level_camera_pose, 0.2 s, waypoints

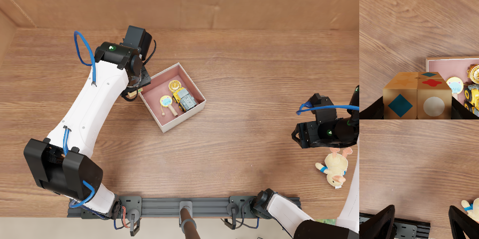R 377 588 147, -4 99 15, 99 2 14, 62. L -146 613 322, -18 94 28, 86 2 51, 50. Camera 791, 2 95 31, 100 -2 0
R594647287496599515599502514062 L463653330482594528586502551050

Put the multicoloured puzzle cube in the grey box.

R601645284495598517599503512063 L467655333481595526585503552033
